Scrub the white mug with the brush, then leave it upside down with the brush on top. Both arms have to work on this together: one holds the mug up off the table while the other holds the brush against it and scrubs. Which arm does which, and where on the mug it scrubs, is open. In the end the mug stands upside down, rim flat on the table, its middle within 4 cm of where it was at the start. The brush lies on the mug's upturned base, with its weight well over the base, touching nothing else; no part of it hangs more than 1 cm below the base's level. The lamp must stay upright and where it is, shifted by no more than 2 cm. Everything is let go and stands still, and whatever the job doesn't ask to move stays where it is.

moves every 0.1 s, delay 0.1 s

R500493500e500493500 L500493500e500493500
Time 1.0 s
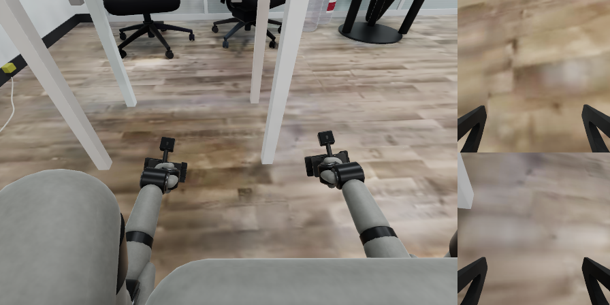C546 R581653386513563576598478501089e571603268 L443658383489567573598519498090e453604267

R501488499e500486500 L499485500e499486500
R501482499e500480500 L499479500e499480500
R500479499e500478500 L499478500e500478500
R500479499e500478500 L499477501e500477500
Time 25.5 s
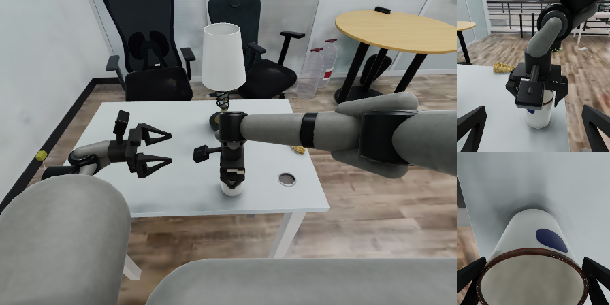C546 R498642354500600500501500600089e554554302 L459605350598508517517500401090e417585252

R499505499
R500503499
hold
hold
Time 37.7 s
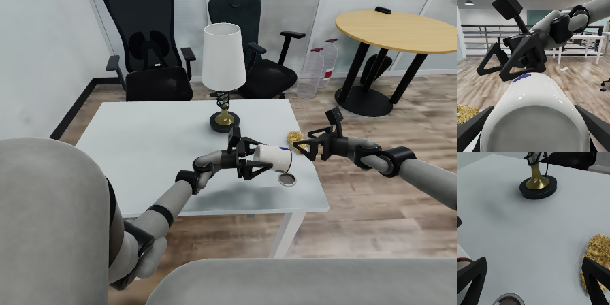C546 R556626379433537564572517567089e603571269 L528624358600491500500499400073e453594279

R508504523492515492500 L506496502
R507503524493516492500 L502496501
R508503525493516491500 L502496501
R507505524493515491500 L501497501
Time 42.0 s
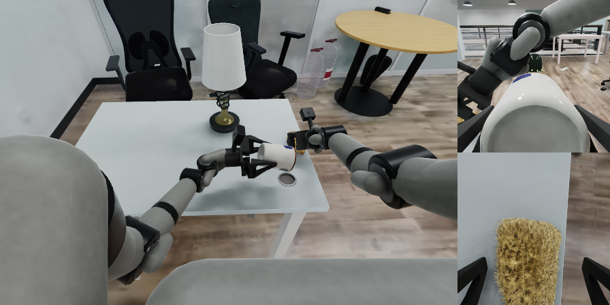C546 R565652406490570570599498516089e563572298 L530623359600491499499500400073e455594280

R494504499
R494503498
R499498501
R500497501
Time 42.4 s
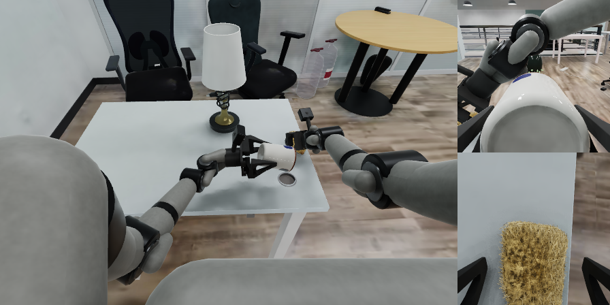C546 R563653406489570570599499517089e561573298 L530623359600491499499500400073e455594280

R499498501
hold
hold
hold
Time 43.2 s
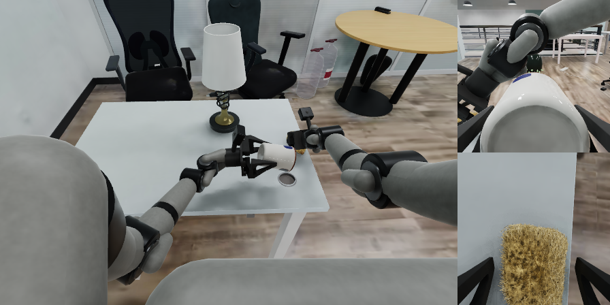C546 R563652406488570570599500517065e560573298 L530623359600491499499500400073e455594280

R500499500500500500460
R501498500500500500460
R501499500500500500460
R501499500500500500460
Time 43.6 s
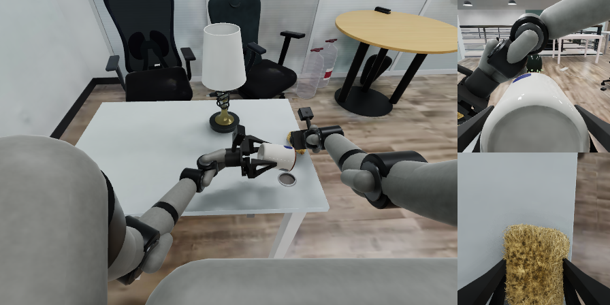C546 R563653406488570570599500517048e561573298 L530623359600491499499500400073e455594280

R500487500
R499487499
R511478500
R513463494502497499490
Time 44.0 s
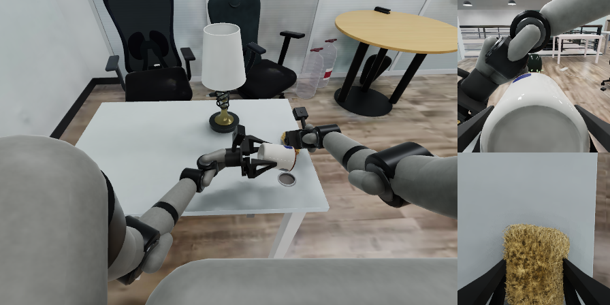C546 R558651405485571569598503519048e564570298 L530623359600491499499500400073e455594280

R508469494502495499490
R508465488502494500490
R501462478502490502490
R492456471502485503490
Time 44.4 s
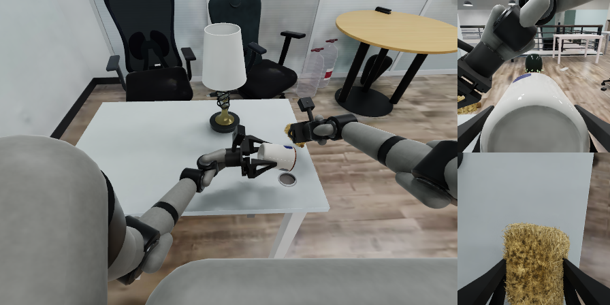C546 R556638401476569569596504529048e580564293 L530623359600491499499500400073e455594280

R497456471502485502490
R496454472502485503490
R491456471502485504490
R489460470502485504490
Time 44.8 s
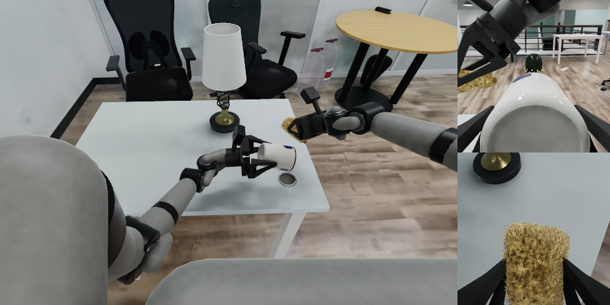C546 R550621388457565563586508550048e596555284 L530623359600491499499500400073e455594280

R489470470502486503490
R489477471502487503490
R491484476502489503490
R490491476502490503490
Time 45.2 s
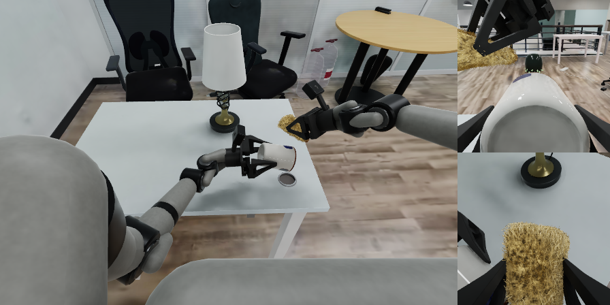C546 R544611376442561554574511567048e604547277 L530623359600491499499500400073e455594280

R489495476502491502490
R490498477501492501490
R493497482501494501490
R496498488501496501490
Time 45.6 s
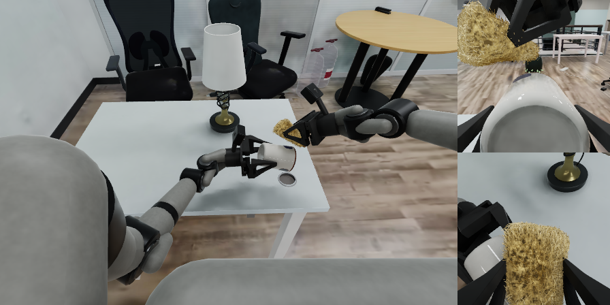C546 R539608368434558548565512575048e606544273 L530623359600491499499500400073e455594280

R496500489501496501490
R497500490501496501490
R497500491500497501490
R498500492500497500490
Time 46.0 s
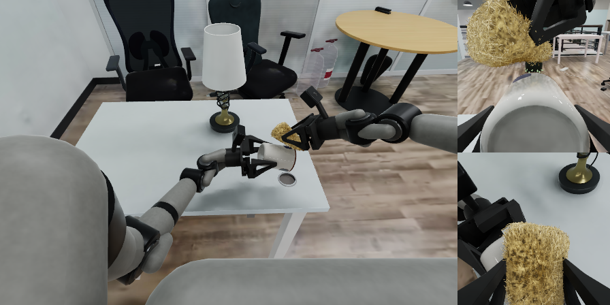C546 R537608364431556545561512578048e608543272 L530623359600491499499500400073e455594280

R497500492501497500490
R497500492501497500490
R497499492501497501490
R499499495
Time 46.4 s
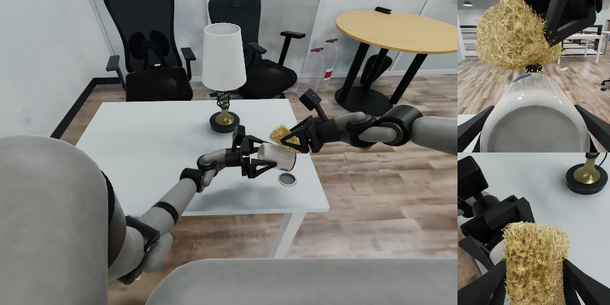C546 R535608361429556542558512581048e608543271 L530623359600491499499500400073e455594280

R501500497
hold
hold
hold
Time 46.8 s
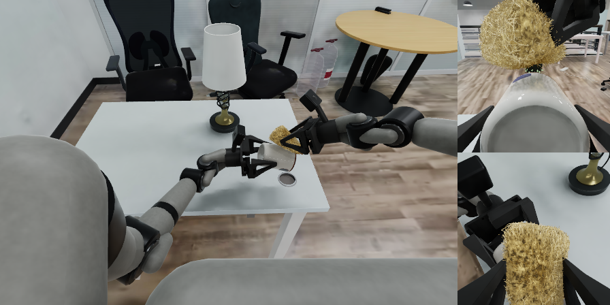C546 R535608361428555542557512581048e608543270 L530623359600491499499500400073e455594280

hold
hold
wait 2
R498505500
R497511500
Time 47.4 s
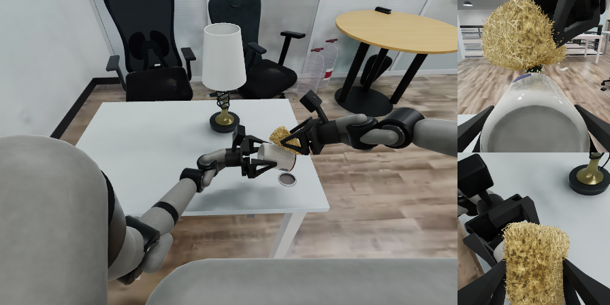C546 R535608360428555542557512582048e608543270 L530623359600491499499500400073e455594280

R497515500
R497516501
R487507502
R478500501 L500497500
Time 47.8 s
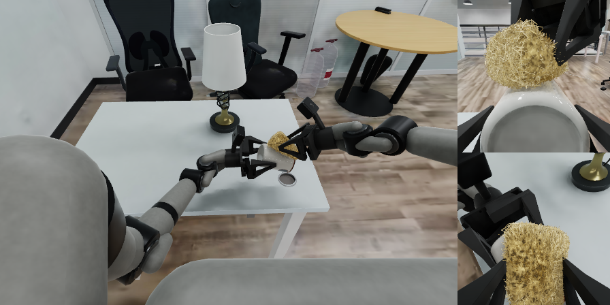C546 R534613360428555542556512582048e608546271 L530624358600492499499499400073e455593280

R486499500 L502495500
R499501498 L502494501
R519506499 L502495501
R529508499 L502495500
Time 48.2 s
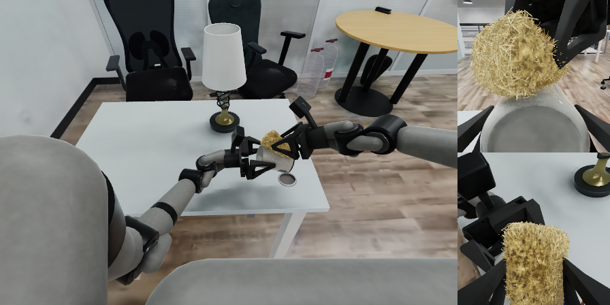C546 R530612360427554542556512582048e607547272 L529624358600492499499500400073e455593280

R530510501498502498490 L501496501
R524510501498503498490 L500497500
R501505499 L500498500
R487502499
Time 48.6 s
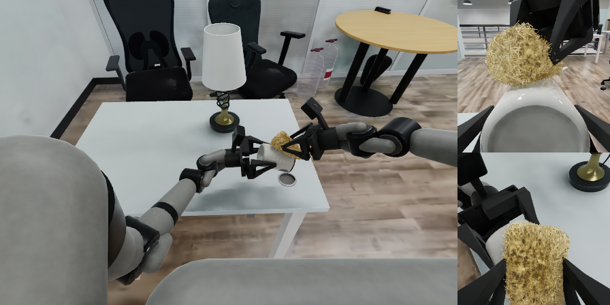C546 R537613360427554542556512582048e608546270 L530623358600491499499500400073e455594280

R478500499
R471497499 L500498501
R482500496 L501497500
R497504496 L501498501
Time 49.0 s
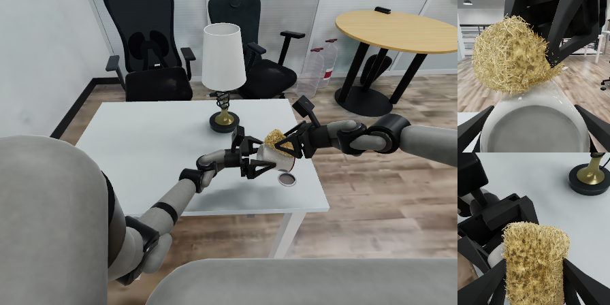C546 R531612361428555543557510581048e607547272 L530624358600491499499500400073e455594280

R518509497 L501498500
R529511497
R531513498498501498490
R525512500498502498490
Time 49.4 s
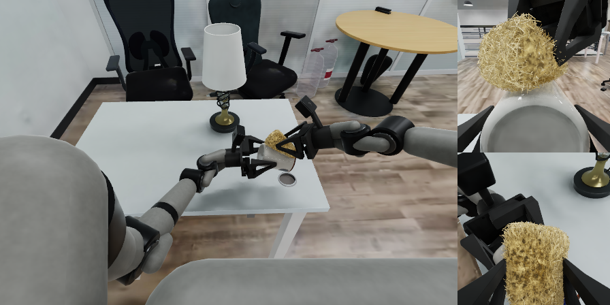C546 R534612360426553542555512583048e607547271 L530623359600491499499500400073e455594280

R502507499
R487503499
R478501499498501498490
R471498498
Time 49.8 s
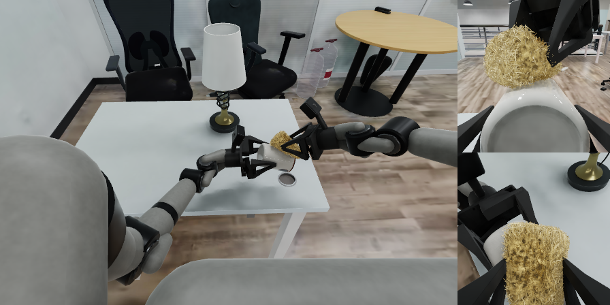C546 R536613361428555543557511582048e608547271 L530623359600491499499500400073e455594280

R482501495e497509503 L501498500
R498505495e501506498
R520511497
R531511498
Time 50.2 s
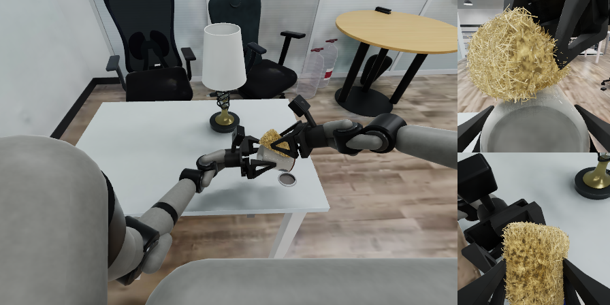C546 R529611360427554542555511583048e607549272 L530623359600491499499500400073e455594280

R532512500498502498490
R525511501498503498490
R502506499
R487502499
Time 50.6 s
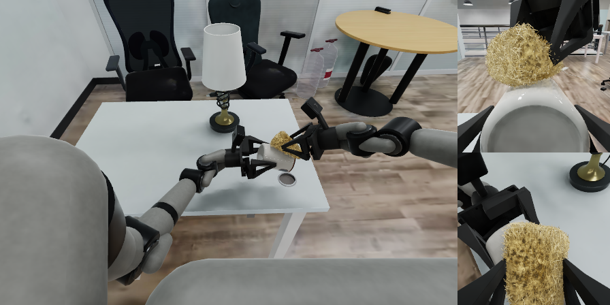C546 R537613360427554542555512582048e608548270 L530623359600491499499500400073e455594280

R477500499
R471499498
R482501495
R498505494
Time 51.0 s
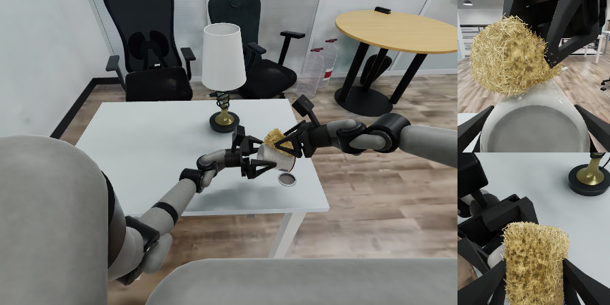C546 R531612362429555543557510582048e607549272 L530623359600491499499500400073e455594280

R516509496
R522510496
R526512498
R524512499498502499490
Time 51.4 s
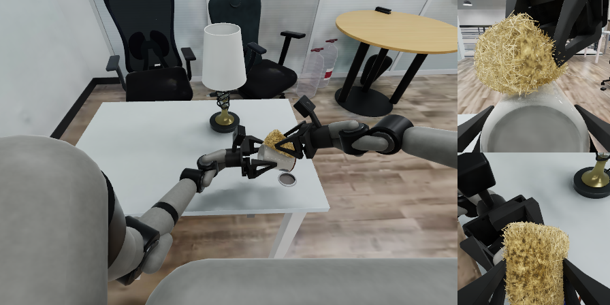C546 R533612360426553542555511583048e608548271 L530623358600491499499500400073e455594280

R520511499
R509509499498502498490
R502507499498502498490
R497506499
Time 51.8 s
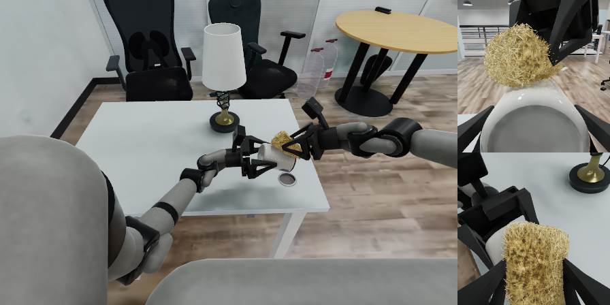C546 R537613360427553542555512582048e609548269 L530623358600491499499500400073e455594280

R496505499
R494504498
R493503498
R492503498 L499498501
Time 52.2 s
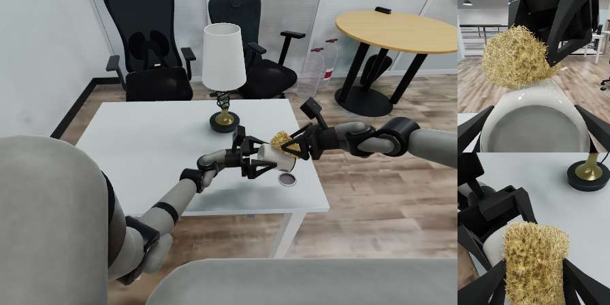C546 R536613361428555543557511581048e608548270 L530623358600491499499500400073e455594280

R493503497
R495504496 L499498501
R497504496
R497504496
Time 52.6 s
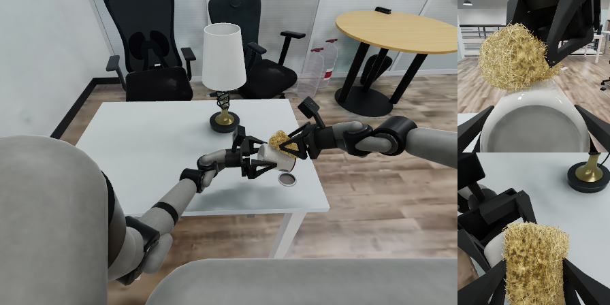C546 R535613361428555543557511581048e608548270 L530623358600491499499500400073e455594280

R498504496
R498504497
R498504497
R498504497
R499503497
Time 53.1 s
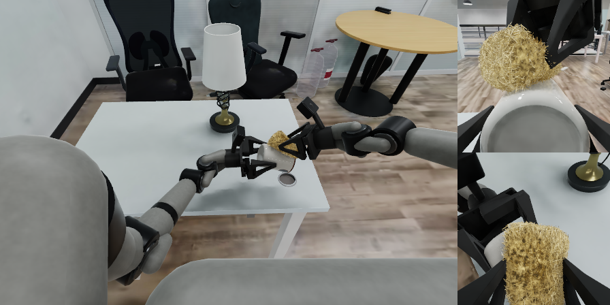C546 R535613361429555543557511581048e608548270 L530624358600491499499500400073e455594280

R500502498 L501498500
R500502498 L501498500
R500503498 L501498500
R500502498 L501498500
R499502497 L501498500
R499502497
R500502498
R500502498 L501498500
R500502498
R500502498
R507494497
R513486497
R525491495499499496490 L497500500500500504490
R537501496500500491490 L493504499500500508490
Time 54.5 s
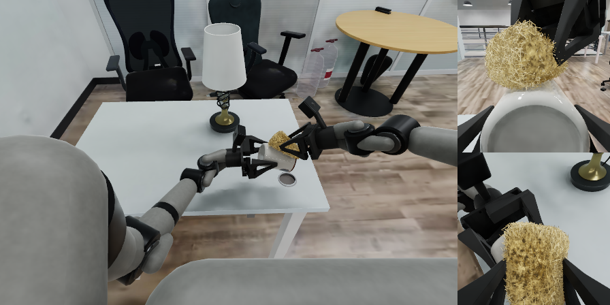C546 R536611359428555541556512582048e609546269 L531622359600491499499500400073e455593280

R534505497501501492490 L491508498499500509490
R534509495501501491490 L489512496499500512490
R535510495501500490490 L488512494499500515490
R534510496501500491490 L486513494499500515490
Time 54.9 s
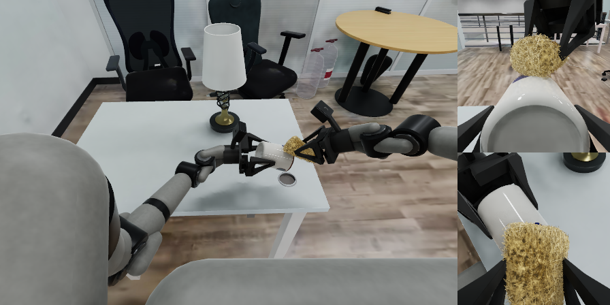C546 R547615356434563541557507582048e611542266 L529622359600502500500500400073e449592280

R533508498501501492490 L482515495499500517490
R531506499502501492490 L481521493498500521490
R520499503503500495490 L478524491498500524490
R511493506503501498490 L475523493498500524490
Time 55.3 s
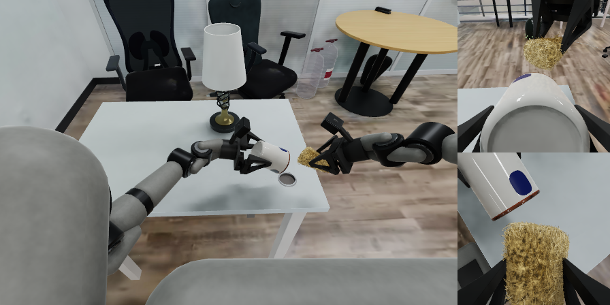C546 R557622353441571540558502581048e612540264 L525623358598522500499501400073e441586280

R504490508 L474522494499500523490
R504490508503500500490 L474521495499499523490
R504490508 L474521493499499523490
R503490508503500500490 L473521493499499523490
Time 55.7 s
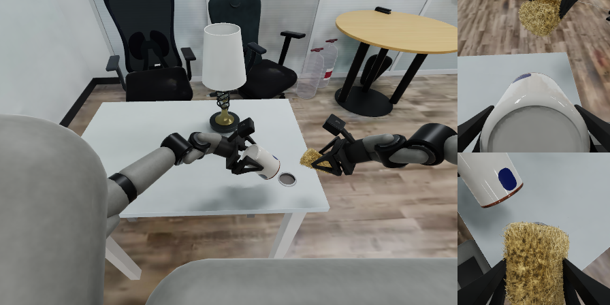C546 R558622352442571540558502581048e612540263 L520627357588547499499501400073e433578281

R504492506 L471521495499499523490
R503493506 L471520496499498523490
R503495504 L471519496499498523490
R501497502 L471518496499499523490
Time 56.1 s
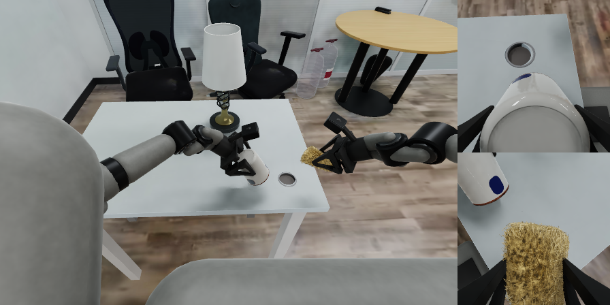C546 R559621353442570541558501581048e612539263 L514631355572569499498501400073e430571284

R500498501 L470517497499499523490
R501498501 L470516496500499523490
L472516496500499521490
L474517496499499519490
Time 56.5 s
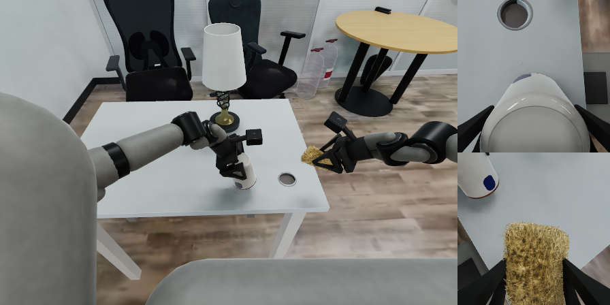C546 R559621354442570541558500581048e612539263 L507634354551586500498501400073e430564287

L480514497499498513490
L483515498499498509490
L481518499499498507490
L482520498499498507490
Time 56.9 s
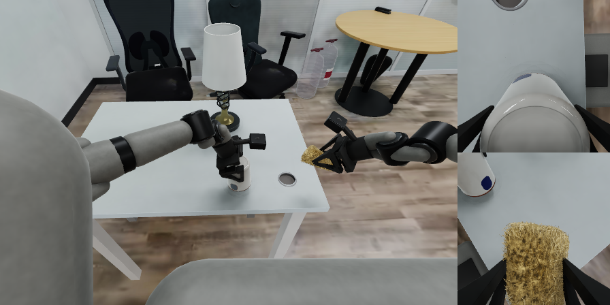C546 R559621354442570541558500581047e612539263 L505636353540591500498501400073e432562289

L482519498499498507490
L484519496498498506490
L484519497498498504490
L483519498499498504490
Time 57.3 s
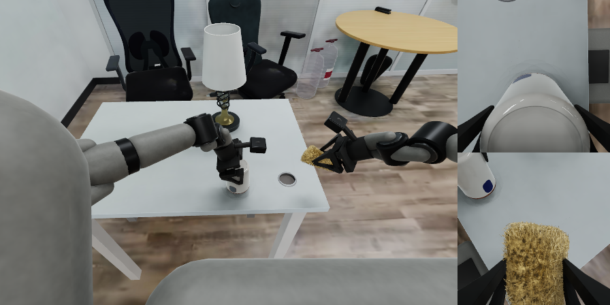C546 R559621354442570541558500581047e612539263 L505639353538593500497501400073e433563289

L483518497499498504490
L485514497499498504490
L486512497499499503490
L485513497499499503490
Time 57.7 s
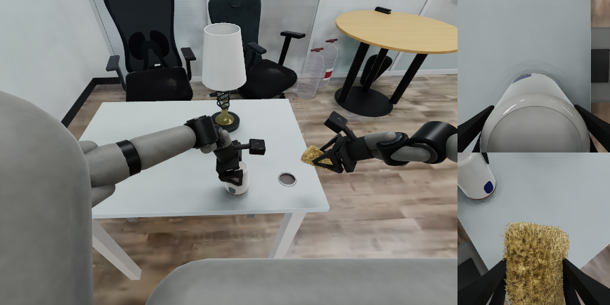C546 R559621354442570541558500581047e612539263 L504641353537593500498501400073e434563289

L484513498499498504490
L483513498499498504490
L488509497499499503490
L492506497
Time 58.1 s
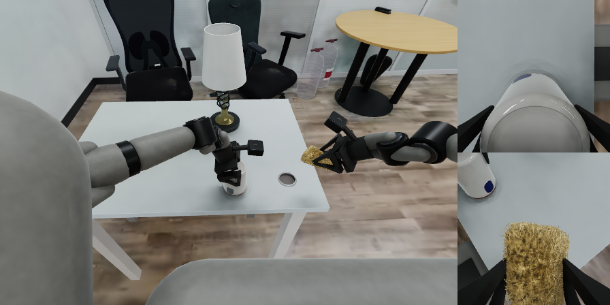C546 R559621354442570541558500581047e612539263 L503642354536593500498501400073e434563289

L494503499
L496501500
hold
hold
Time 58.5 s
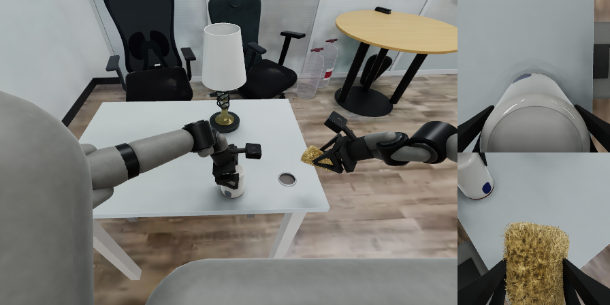C546 R559621354442570541558500581047e612539263 L501644353535594499498500400073e433564289

hold
hold
L500499500500499500519
L500499500500500500519
L500499500500500500518
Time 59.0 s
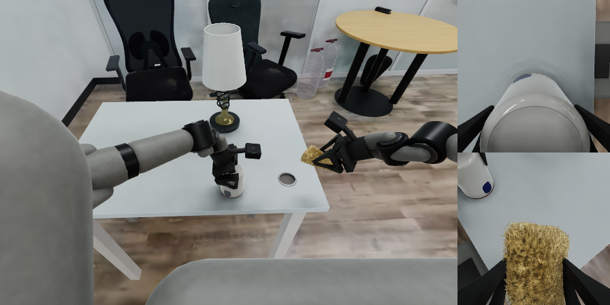C546 R559621354442570541558500581047e612539263 L501644353534594500499500400080e433564289

hold
hold
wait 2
L498488499
L495478499
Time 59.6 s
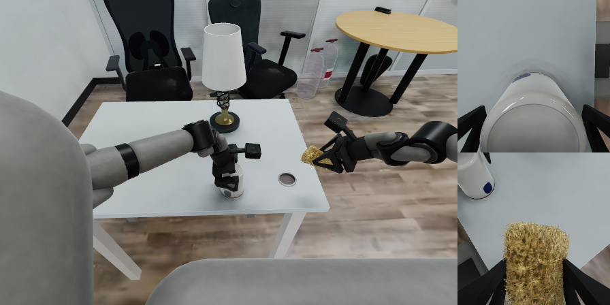C546 R559621354442570541558500581047e612539263 L501644353534594500499500400090e433563288

L489467501500500499500
L486463501
L487471503
R488500500 L478480505501499493500
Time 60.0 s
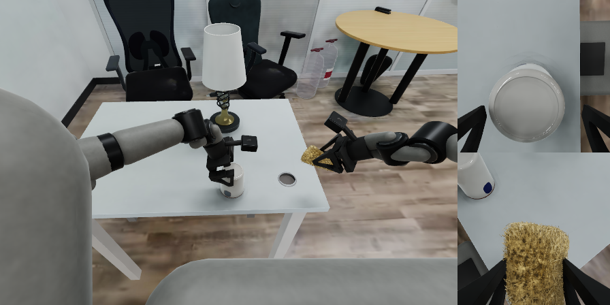C546 R559621354442570541558500581047e612539263 L497634352535594499498500400090e428558287

R477500500 L470484504500499486500
R478500499 L468488507501497489500
R468499498 L470493505500497491500
R464501499 L477492504500499487500
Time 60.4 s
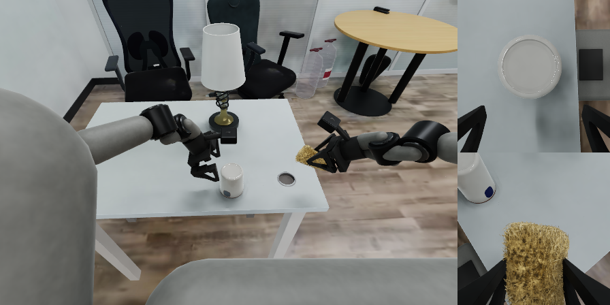C546 R554621354443571542559499581047e611541265 L488630352547588499498500400090e420555281

R456501497 L469490507501498487500
R468499497 L474494506501498493500
R470499498 L477494504500498492500
R466501499 L478489506501499488500
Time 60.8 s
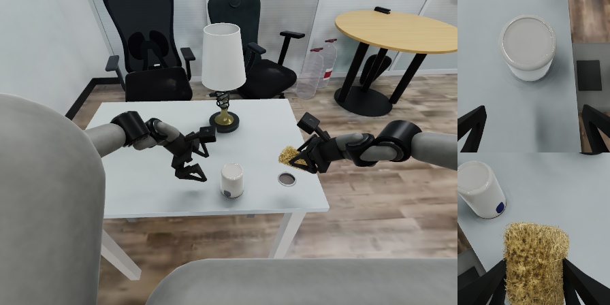C546 R542622355443571542558499581047e609545269 L480629352559581498498500400090e416555276

R456501497 L466490508501498488500
R466500495 L474494505501498493500
R469499496 L483494504501498495500
R465500497 L487490505501499493500
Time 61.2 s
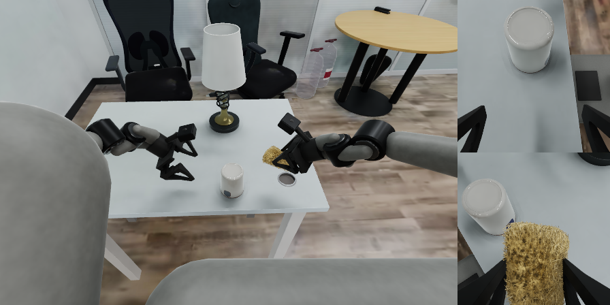C546 R531622355443570542558499581047e605550273 L471629352569573498499499400090e414556273

R457501496 L482488508502499492500
R469500496e489516509 L484492508502499496500
R471501497e488517508 L492495505
R468502498 L498493506
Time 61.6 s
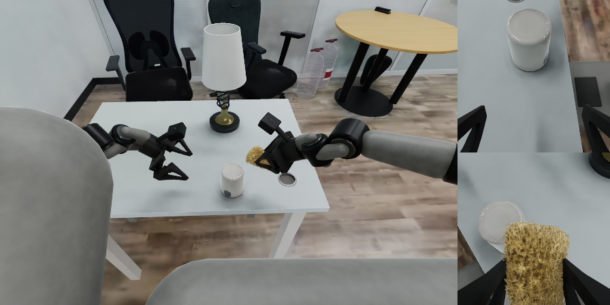C546 R519622355443570542558499581047e601555278 L467628352573568498498499400090e413557272

R456501497 L498491507
R470499497 L498491507
R475503496 L498491507
R476506496 L498494505
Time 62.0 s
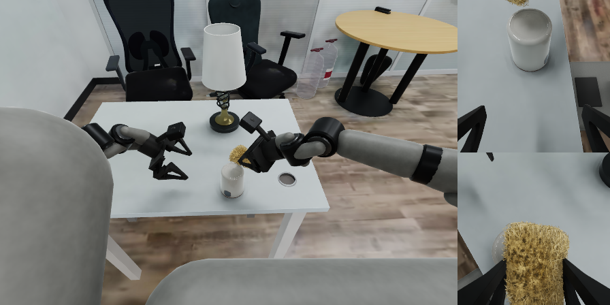C546 R507621356442570542558499581047e595561282 L467627353574568499499500400090e413558272

R471506495 L499496502
R473503495 L499497501
R486502497
R493507496e494512498 L500498501
